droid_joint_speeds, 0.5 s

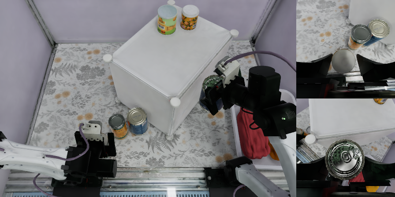R joints 15 49 70 -52 -20 -17, 216 -194 317, 69 54 -48, 65 -76 8, 86. L joints -95 45 26 -69 -61 -89, 128 207 108, 88 -6 -47, -6 -100 2, 86. Camera -178 4 945, 51 2 -86, 1 -100 -2

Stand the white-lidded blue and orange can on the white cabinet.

[0.30, 1.05, 1.49, -0.25, 0.35, 0.28, 0.48, 0.01, 0.00, 0.00, -0.01, 0.01, 0.02, 0.71]
